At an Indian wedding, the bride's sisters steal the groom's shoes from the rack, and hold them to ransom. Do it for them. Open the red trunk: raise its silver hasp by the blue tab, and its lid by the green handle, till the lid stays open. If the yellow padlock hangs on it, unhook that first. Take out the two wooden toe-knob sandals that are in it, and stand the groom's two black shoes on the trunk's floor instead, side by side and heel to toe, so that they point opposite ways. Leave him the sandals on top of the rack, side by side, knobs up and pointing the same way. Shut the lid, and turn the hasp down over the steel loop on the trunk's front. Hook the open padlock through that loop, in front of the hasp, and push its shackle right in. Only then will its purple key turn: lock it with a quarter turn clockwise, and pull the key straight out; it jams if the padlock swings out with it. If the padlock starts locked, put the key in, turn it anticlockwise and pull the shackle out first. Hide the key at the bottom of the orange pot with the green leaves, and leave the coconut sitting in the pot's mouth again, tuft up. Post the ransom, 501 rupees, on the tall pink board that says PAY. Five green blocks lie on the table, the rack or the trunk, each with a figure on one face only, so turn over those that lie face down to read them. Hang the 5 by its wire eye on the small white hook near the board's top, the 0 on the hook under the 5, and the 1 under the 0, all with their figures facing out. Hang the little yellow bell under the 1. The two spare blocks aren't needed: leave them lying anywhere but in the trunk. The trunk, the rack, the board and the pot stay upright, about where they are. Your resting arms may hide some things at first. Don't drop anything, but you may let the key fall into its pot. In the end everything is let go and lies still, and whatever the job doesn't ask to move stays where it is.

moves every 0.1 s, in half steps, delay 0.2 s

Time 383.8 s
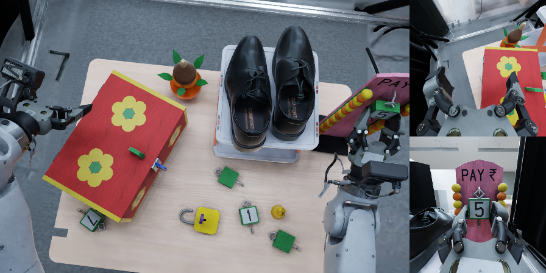C576 R588659306515452586598499483061e559675174 L422675320532558575592501460121e419671202

hold
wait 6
L529506490497510507493
L556514482494518515493
L560514481494518515495
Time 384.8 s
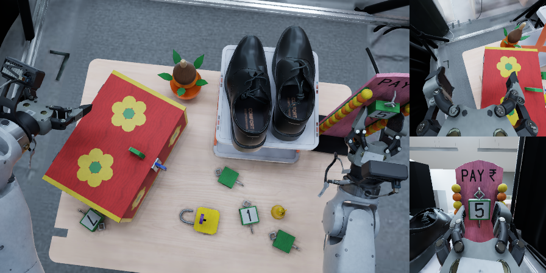C576 R587659306515452586598499482064e559675174 L423676319532559574591502458119e418671202

L560512479494520515493e477496493
L563514477494522517493e467494495
L560514479494520517495
L560516479494520515493
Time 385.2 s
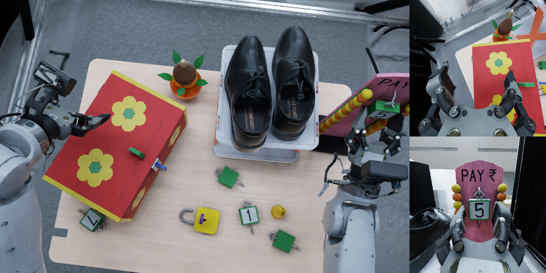C576 R587659306515452586598499482064e559675174 L436679315535566566583510446109e417670201

L566514478494520517493
L560512479496518515495e471492510
L562510479498520514492e464490513
L563514475496524517493
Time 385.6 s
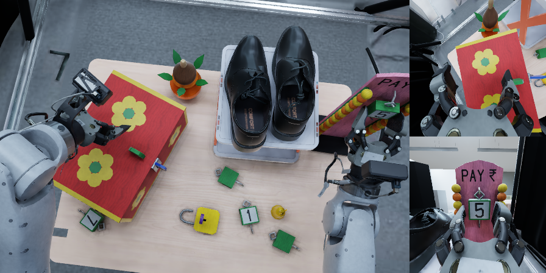C576 R587659306515452586598499482064e559675174 L448682310536573559575516435101e414670203

L561512477496520515500
L560512479496520515493
L565514474496522517493e477488536
L561514477496520515500e469486537
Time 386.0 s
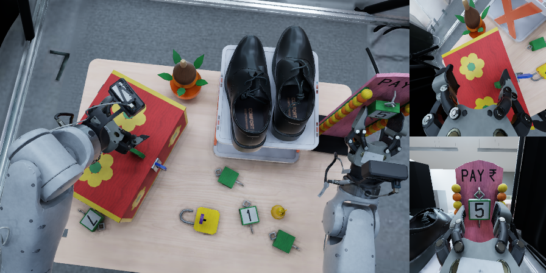C576 R587659306515452586598499482064e559675174 L459686305535578551562522425093e410668206

L557518475496522517492
L563520473496522517493
L561518473498520514500
L556522468498522514493e485486539
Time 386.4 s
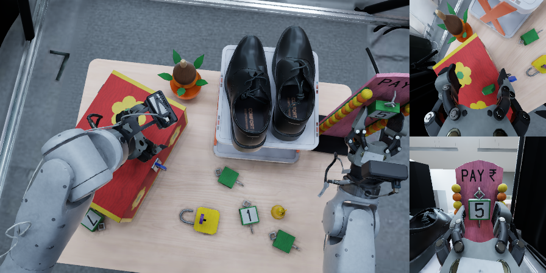C576 R587659306515452586598499482064e559675174 L471689300533584544548526416082e408667213

L551530462496524517494e478482542
L534526469498520516500
L535528464498522516493
L536536458497526519494e496488531
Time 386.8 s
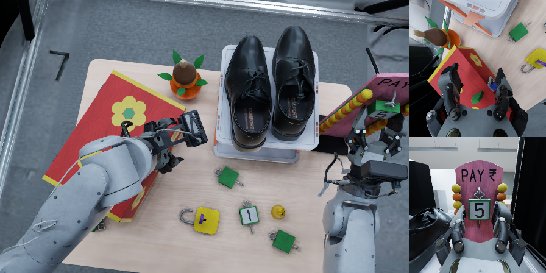C576 R587659306515452586598499482064e559675174 L481694293530588538532528410076e407665219

L530528467498518512500e489484534
L524528470500518514493
L533536461499524518493
L529530465496520515500e503486536
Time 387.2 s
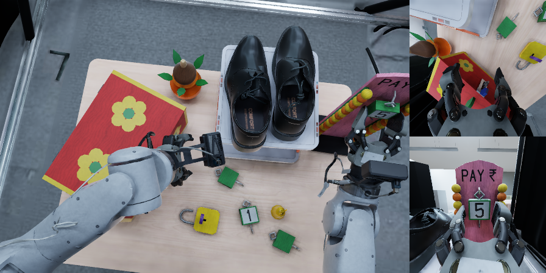C576 R587659306515452586598499482064e559675174 L487700286525591533516530406068e407663225

L528528468498518516500e498474557
L529536465499524520500
L526530470498520516500
L531528479498518516500e524466567
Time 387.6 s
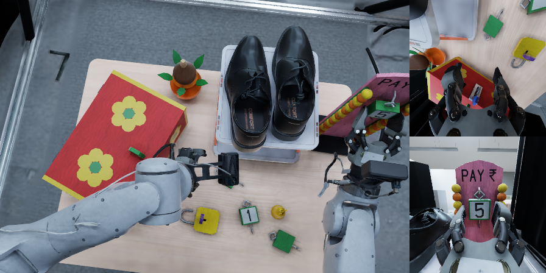C576 R587659306515452586598499482064e559675174 L493707278519594527497528404064e409660233

L543534477499524522500
L532524485500518516500
L535524493499516518500e553468555
L544534494498520525500e578458563
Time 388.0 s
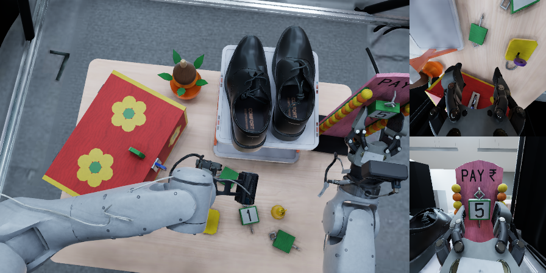C576 R587659306515452586598499482064e559675174 L501714273510597523480525405064e418653246

L534520499500516516500
L529518506500514514500
L532524509497516519500e569468528
L539522506497514519500e577460531
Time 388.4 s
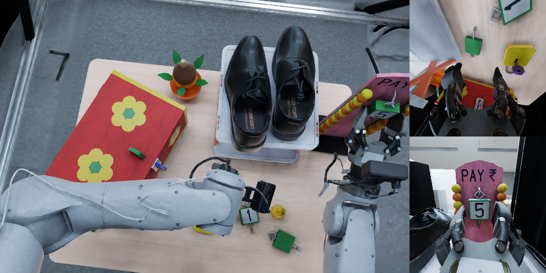C576 R587659306515452586598499482064e559675174 L506718273501598522468521408064e428648253

L518510513502508512500
L516508510501506508500
L515510508498508510500e541470516
L519508505497508508500e545462520
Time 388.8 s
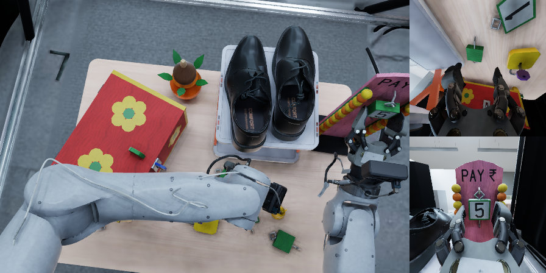C576 R587659306515452586598499482064e559675174 L511721274493598521459516410064e439643256

L512504514501506508500
L510506511501504508500
L511506506501504506500e534472509
L511506504499504506500e534464511
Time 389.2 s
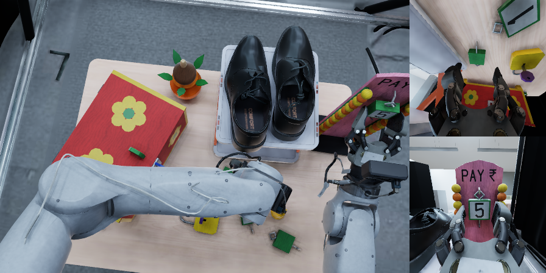C576 R587659306515452586598499482064e559675174 L515723275489597519455512412064e446638258

L508504513501506508500
L507502509501504506500
L504502501
Le505486505
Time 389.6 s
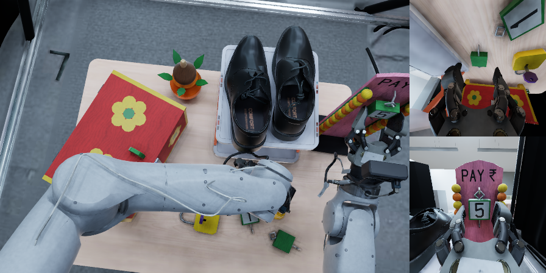C576 R587659306515452586598499482064e559675174 L516724276486597519452510413064e451634259

Le503486508
L499498504
hold
hold
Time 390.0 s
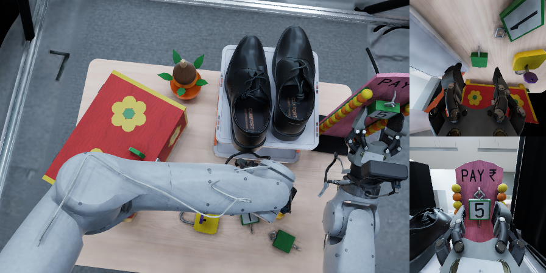C576 R587659306515452586598499482064e559675174 L516724276485597519451510413064e453633259

hold
L496520501500498500500
L494534501500496500500
L490538501
L494530501500498500500
L496518499e508492501
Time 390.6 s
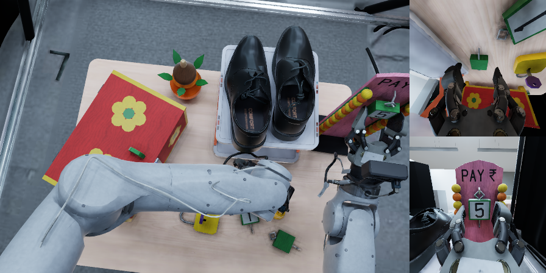C576 R587659306515452586598499482064e559675174 L516729276485597519453510412064e453634259

L498514500e508488503
L497512507
L497514507
L498516502
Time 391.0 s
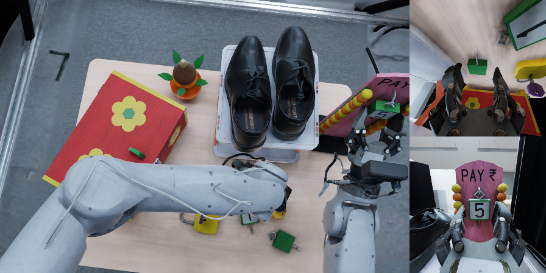C576 R587659306515452586598499482064e559675174 L515732276485597519454510412064e454634258

L498516500
L496516501
L498512502
L500506500500500500468
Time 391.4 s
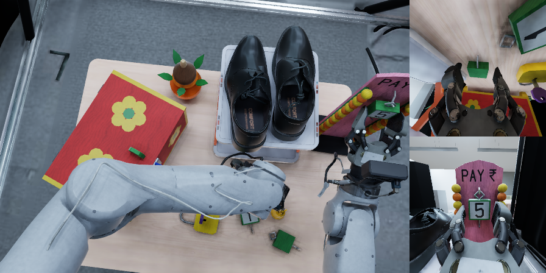C576 R587659306515452586598499482064e559675174 L515735277485597519454510412064e455635257

L500502500500500500468
L500500498500500500479
L500500498500500500486
L500500498500500500486
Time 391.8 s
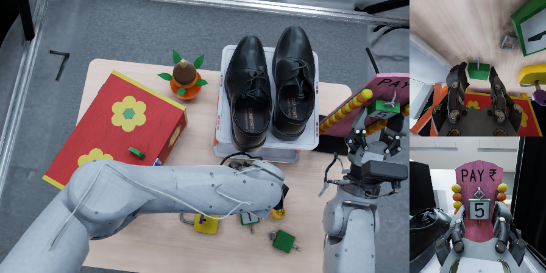C576 R587659306515452586598499482064e559675174 L515736277485597519454510412046e455635258

L500500500500500500486
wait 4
L503472493
L506442487498498498490
L511448490
L504454489491488495490
L499450480483478492490
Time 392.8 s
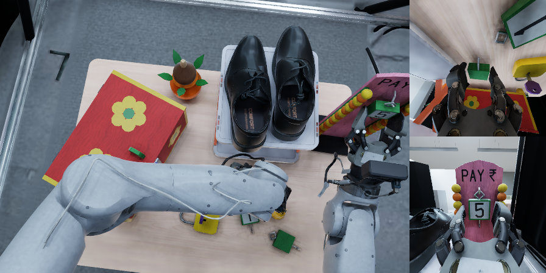C576 R587659306515452586598499482064e559675174 L515728275485597518454509411046e452633260

L501440478480472489490e474462526
L502438475480470491490e476456528
L501436482483472492490
L503436481481472493490
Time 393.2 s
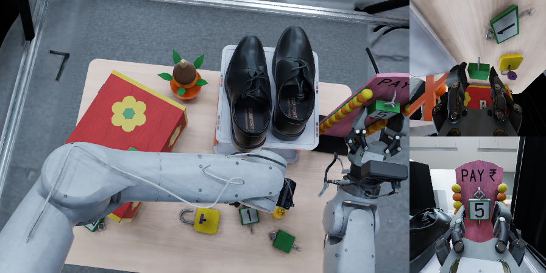C576 R587659306515452586598499482064e559675174 L515718269489599501473498404046e448628263

L504438483479470493490
L506438485479470493490e476460518
L504438485478470491490e477452520
L501438492481472493490
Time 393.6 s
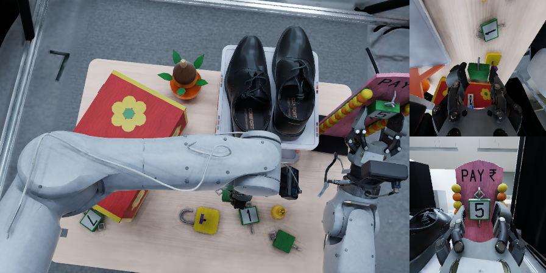C576 R587659306515452586598499482064e559675174 L516705263496598483494483402046e442623266

R496500470 L500438488479470495490
R491500441 L506436485479470493490
R495504454 L505462491487484496490e483466511
R480502460503494493500 L503464492487484496490e483458511
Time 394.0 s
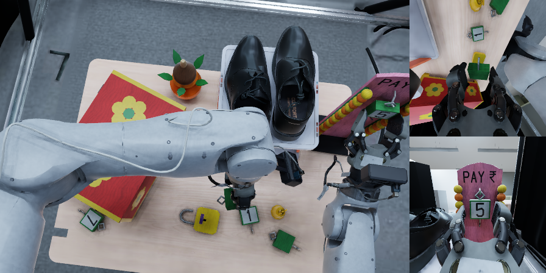C576 R586658301515451586598499483064e559674171 L517693260505595469514468406046e437617269

R462496451508488485500 L499454490485476496490
R472502464502490490500 L497464496489482496490
R465502467504488485500 L501466494487484496490
R450496461507484479500 L502460490483478496490e476474504
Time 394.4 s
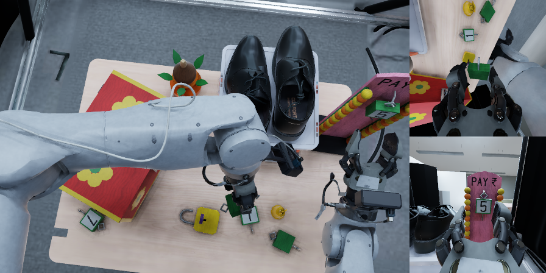C576 R581658293507448585599493487064e559672163 L517685258513591461525459412046e432612270

R457502468506486483500 L501466494487482496490e479468505
R457500466506486483500 L496470499488482498490
R446498460507482477500 L495466495481478497490
R457500466505484481500 L497472496485482496490
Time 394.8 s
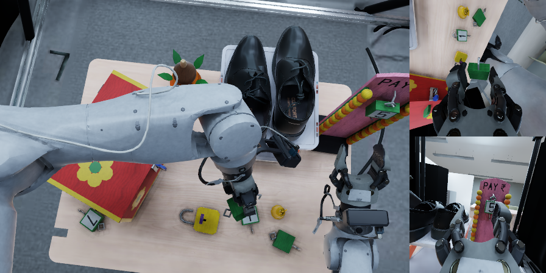C576 R572657286492444582598481496064e563670158 L518678256521586454535449421046e428610271

R459500466506484483505 L497474496486482498490e476488500
R447498459509482478505 L499470492481478497490e471488498
R457500466506486483500 L496478501488482498490
R459500466506486483500 L496480499486482498490
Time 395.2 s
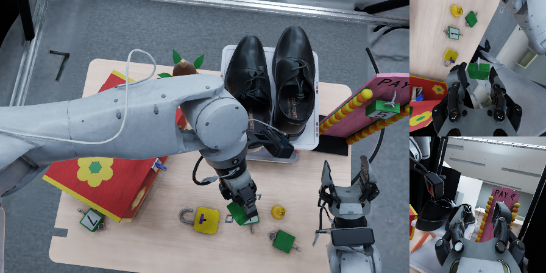C576 R561657278473442577594465507068e567667154 L518672255531579447546438436046e422610270

R447498457509482478500 L499474494479478497490
R459498466506486483500 L498480498484484498490
R459498466506486483500 L498480498484484498490
R447498457509482476500 L497476496479478497490
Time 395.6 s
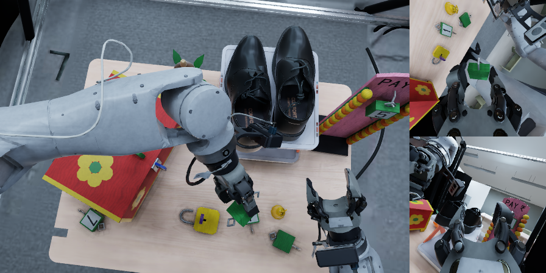C576 R552656271458443571587453514068e571664151 L517667254539572442552431450046e416611269

R459500466508484483500 L498482498486482498490
R459498466508484483500 L497482496484484498490e477502493
R447500457509482478500 L499478496479480497490
R459498466508486483500 L496488501484484498490
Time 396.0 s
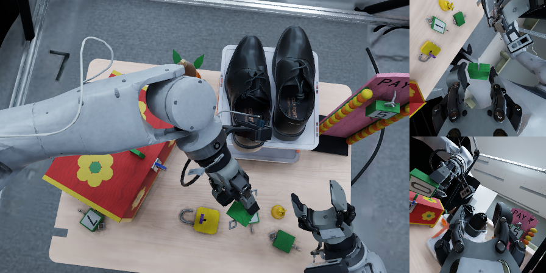C576 R544656265445445563579442519068e575662150 L518663254547564440556425464046e412612268

R459498466506484483500 L498486498482484499490
R454498460507482481500 L500484498479480497490
R460498463508486485500 L498488498484484498490
R467500470506488487500 L499492496486488498490
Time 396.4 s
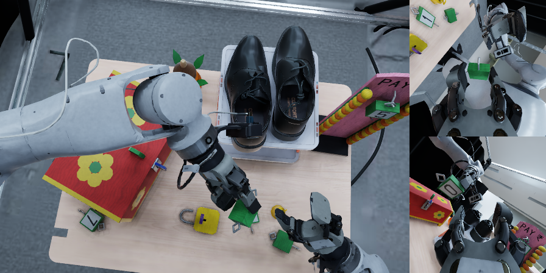C576 R534655257431451553568431524068e579659148 L518660254556555439559421483046e408614266

R470500474506488487500e529484502 L502492498486490498490
R474498477504490489500e531484504 L500494500488490500490
R477502481502492490500 L500494500492492499490
R482502485503492492500 L500494500492494499490
